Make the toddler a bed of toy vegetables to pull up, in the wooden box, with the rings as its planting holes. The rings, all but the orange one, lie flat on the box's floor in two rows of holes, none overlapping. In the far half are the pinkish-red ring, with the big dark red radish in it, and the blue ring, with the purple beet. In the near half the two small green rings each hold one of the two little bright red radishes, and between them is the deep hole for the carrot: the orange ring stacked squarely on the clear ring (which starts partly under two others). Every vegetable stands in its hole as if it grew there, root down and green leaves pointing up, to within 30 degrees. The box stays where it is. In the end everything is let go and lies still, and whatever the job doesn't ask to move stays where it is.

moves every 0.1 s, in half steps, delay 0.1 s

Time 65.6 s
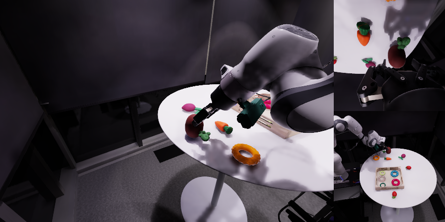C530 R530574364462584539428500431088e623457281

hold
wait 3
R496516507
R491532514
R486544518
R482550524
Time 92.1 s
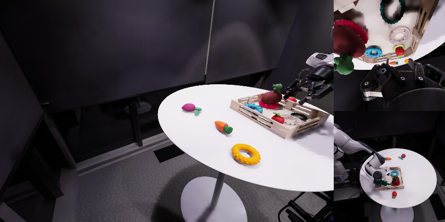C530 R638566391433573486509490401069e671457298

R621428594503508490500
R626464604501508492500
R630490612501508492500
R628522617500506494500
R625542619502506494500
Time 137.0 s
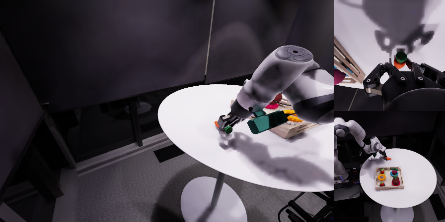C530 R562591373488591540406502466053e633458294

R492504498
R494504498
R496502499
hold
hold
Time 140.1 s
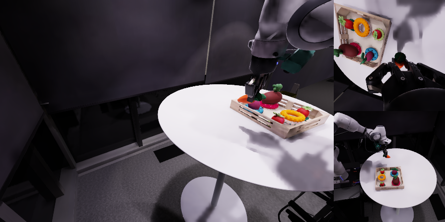C530 R590558378517598512426521436036e645450280

R628486512453456449490
R632494520454456447490
R633500524452456447490
R633500524452456447490
R633498524450456446490
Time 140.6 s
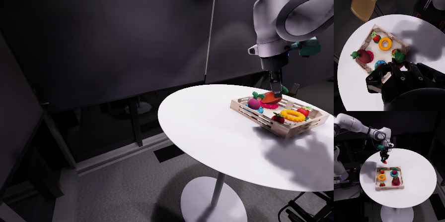C530 R614556380546589497451523416036e644452287

R629496523452456447490
R625492522452458447490
R606504516458464455490
R587514511462468460490
R555542505471478472490
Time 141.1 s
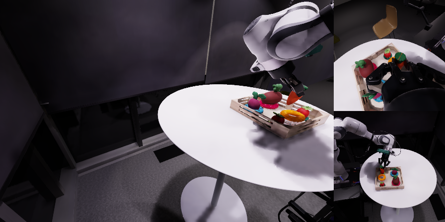C530 R640558385576565493483509402036e642457298

R532566500479484481490
R515574494485490489490
R507572492490494492490
R502558494493496496490
R501544496
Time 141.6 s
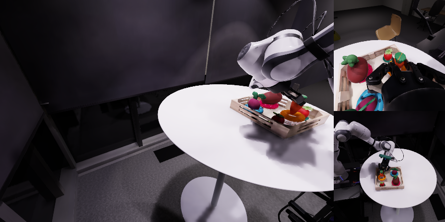C530 R644569386581558492490501401036e640462305

R499530497
R499522497
R497512497
R497506497
hold
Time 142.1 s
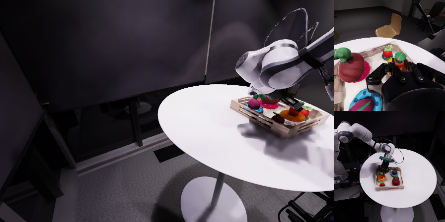C530 R644575385582557492490500400036e639465308

hold
hold
hold
hold
hold
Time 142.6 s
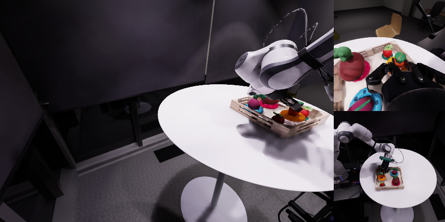C530 R644575385582557492490500400036e638465308

hold
R504508499
R508514501
R508518501
R506520500
R503516499
R500510500
R500506500500500500535
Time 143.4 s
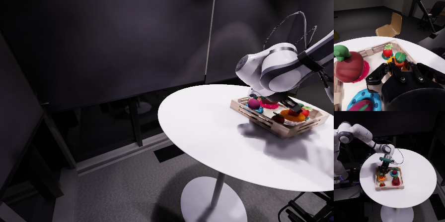C530 R645578386582557492490500400036e638465309

R500504500500500500535
R500502500500500500535
R500502500500500500526
R500504500500500500517
R500504500500500500507
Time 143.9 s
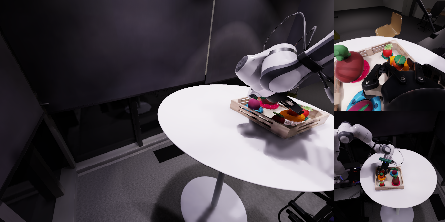C530 R645578386582557492490500400067e638465309

hold
hold
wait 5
R480486502
R463474503
R437454507
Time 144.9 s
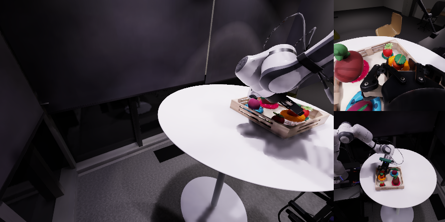C530 R644578386582557493491501400070e638466309

R416436506
R424424501
R441424495496504501500
R463428492493504502500
R478430491491504503500
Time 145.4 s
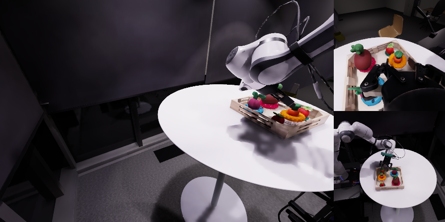C530 R633569388583556496493504400070e635465307

R487438487491506503500
R488446486491504503500
R489462484491504503500
R489474484491504501500
R491484482491504501500
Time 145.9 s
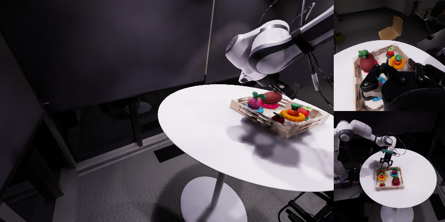C530 R632560389582556496492504400070e635464305

R490488484491504501500
R490488484491502503500
R490488484491502503500
R492488487493502502500
R494490492
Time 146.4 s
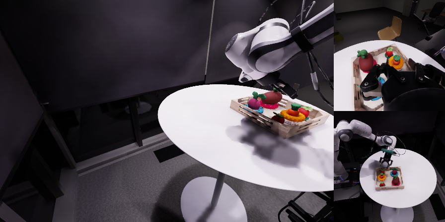C530 R631559388582557494491502400070e635463305

R497494497
hold
hold
hold
hold
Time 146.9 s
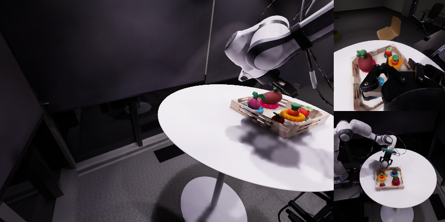C530 R631558387582557492491500400070e635463305

hold
hold
hold
hold
hold
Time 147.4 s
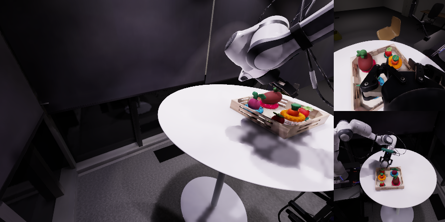C530 R631558387582557492491500400070e635463305

hold
hold
hold
hold
hold
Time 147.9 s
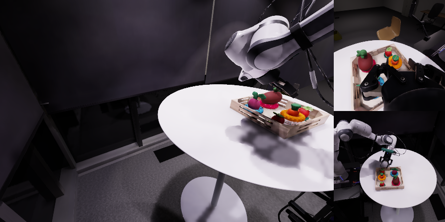C530 R631558387582557492491500400070e635463305

done
